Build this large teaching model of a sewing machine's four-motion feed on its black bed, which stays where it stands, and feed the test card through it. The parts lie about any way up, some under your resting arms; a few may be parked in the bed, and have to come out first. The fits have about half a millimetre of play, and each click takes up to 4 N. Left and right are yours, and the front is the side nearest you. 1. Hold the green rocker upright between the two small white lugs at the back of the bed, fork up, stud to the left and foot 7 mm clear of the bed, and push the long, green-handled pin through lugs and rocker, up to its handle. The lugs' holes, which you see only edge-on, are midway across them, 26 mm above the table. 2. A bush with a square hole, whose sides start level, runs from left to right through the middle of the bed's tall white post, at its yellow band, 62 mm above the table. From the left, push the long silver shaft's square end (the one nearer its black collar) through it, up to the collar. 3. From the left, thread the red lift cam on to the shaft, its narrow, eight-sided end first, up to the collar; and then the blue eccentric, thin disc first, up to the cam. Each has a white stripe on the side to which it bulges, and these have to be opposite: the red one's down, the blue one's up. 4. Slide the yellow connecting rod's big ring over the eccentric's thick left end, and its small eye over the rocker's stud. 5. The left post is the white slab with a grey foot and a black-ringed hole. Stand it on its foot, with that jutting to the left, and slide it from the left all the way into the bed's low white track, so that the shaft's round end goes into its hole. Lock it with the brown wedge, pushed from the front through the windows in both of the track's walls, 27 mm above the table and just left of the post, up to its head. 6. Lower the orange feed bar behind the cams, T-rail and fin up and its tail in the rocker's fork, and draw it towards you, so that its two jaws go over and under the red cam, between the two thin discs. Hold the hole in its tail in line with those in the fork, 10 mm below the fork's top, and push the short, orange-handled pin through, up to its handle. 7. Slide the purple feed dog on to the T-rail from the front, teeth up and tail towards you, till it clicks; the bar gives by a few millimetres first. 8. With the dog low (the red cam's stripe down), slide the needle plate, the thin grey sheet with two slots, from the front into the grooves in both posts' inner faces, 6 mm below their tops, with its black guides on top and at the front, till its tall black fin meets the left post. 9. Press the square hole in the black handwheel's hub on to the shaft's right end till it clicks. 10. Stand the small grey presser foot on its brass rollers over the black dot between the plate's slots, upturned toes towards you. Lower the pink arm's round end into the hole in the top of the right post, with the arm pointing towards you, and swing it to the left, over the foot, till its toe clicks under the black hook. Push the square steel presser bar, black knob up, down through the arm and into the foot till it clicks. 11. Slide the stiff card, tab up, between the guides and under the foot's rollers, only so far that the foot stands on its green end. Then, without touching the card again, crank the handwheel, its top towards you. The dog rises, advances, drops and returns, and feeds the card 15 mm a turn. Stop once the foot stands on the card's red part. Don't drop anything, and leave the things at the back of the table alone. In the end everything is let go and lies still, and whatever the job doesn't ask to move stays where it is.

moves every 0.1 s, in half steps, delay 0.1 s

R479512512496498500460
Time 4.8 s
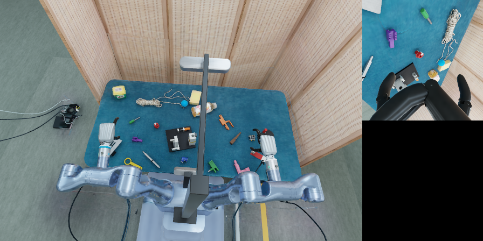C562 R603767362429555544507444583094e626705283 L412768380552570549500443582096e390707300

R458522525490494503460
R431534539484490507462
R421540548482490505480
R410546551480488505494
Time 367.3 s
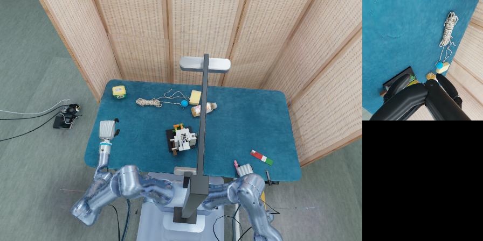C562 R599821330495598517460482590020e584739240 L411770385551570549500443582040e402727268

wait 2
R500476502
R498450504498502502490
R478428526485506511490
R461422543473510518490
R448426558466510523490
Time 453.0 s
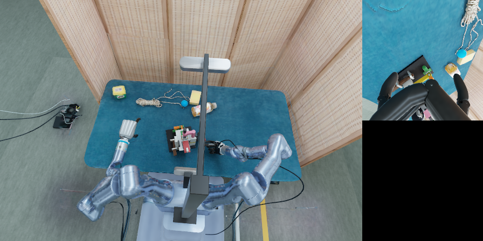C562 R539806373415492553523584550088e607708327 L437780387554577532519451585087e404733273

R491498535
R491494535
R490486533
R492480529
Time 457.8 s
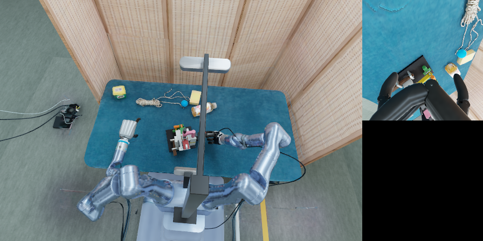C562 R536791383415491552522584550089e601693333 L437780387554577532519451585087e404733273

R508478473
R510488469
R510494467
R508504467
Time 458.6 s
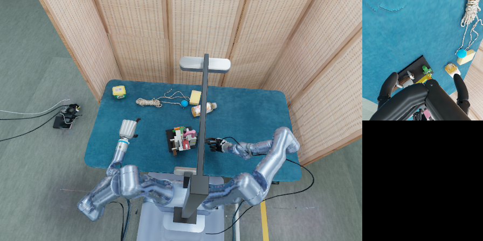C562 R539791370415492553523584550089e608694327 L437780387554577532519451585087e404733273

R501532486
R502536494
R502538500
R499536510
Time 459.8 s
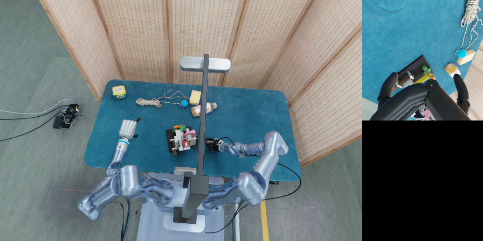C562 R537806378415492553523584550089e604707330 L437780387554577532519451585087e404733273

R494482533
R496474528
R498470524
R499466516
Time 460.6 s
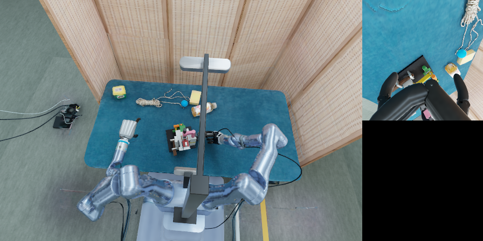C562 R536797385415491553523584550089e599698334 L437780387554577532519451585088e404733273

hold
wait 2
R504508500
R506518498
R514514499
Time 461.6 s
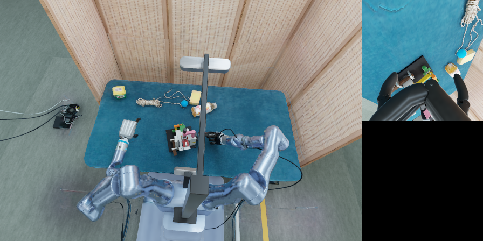C562 R540799385415491553523584550089e602700333 L437780387554577532519451585088e404733273

R510500503
R510500501
R512498503
R518500505
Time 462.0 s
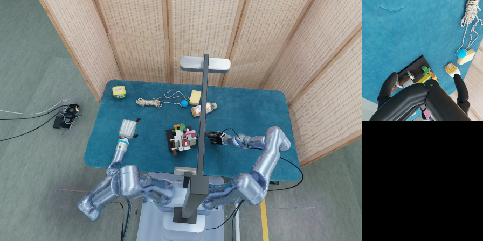C562 R542799385415491553522584550089e603700331 L437780387554577532519451585088e404733273

R514500505
R508500503
hold
hold
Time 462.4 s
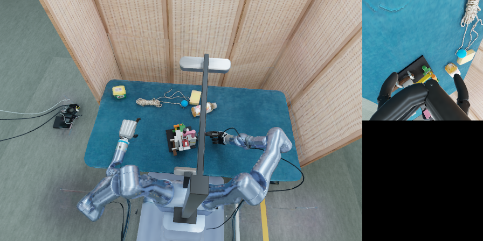C562 R544799386415491553522584550089e605700330 L437780387554577532519451585088e404733273

hold
R520492496507496491500
R539484489517494481500
R563476485528492470500
R577472482533490463500
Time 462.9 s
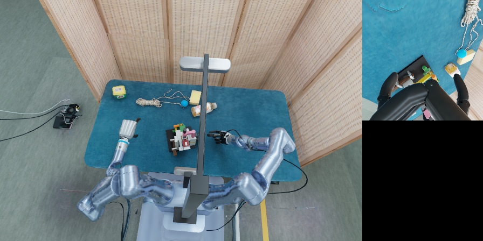C562 R549797384413495549528577558089e607697328 L437780387554577532519451585088e404733273

R581470484533490463500
R577470482531490464500
R567476483528492468500
R557478488526492474500
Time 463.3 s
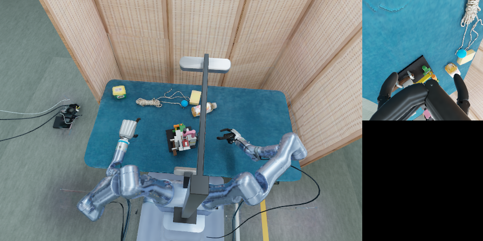C562 R566790380409510541540549577089e615693319 L437780387554577532519451585088e404733273

R543484489521494480500
R537488489515496483500
R523490492509496487500
R518492495507498491500
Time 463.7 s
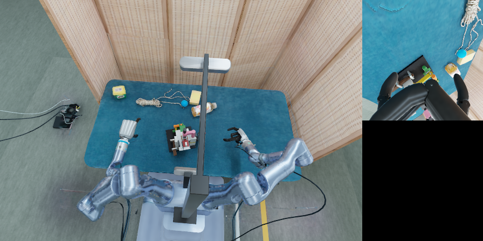C562 R573787378409516539542536583089e618693314 L437780387554577532519451585088e404733273

R508498495
R504502496
hold
hold
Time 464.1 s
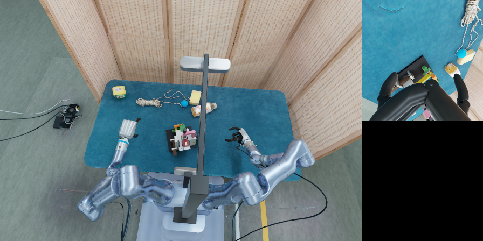C562 R575787378409517539542533584089e618693313 L437780387554577532519451585088e404733273

hold
hold
hold
hold
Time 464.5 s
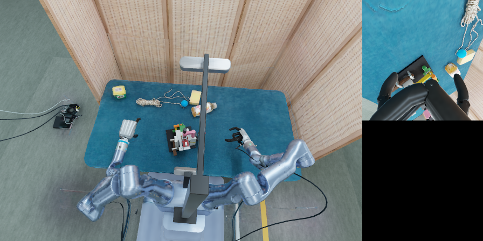C562 R575787378410517539543533584089e618693313 L437780387554577532519451585088e404733273

hold
hold
hold
hold
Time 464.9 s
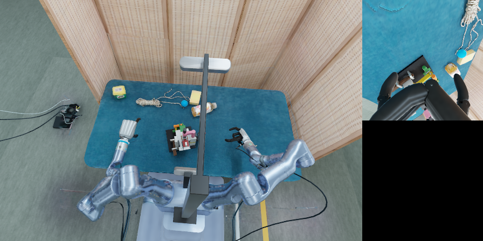C562 R575787378409517539542533584089e618693313 L437780387554577532519451585088e404733273

hold
hold
hold
hold
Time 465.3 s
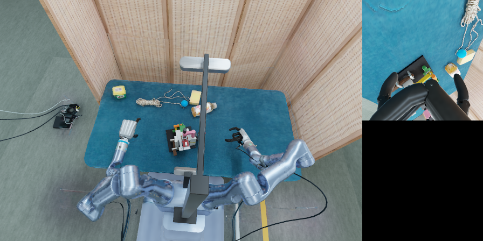C562 R575787378409517539542533584089e618693313 L437780387554577532519451585088e404733273

done
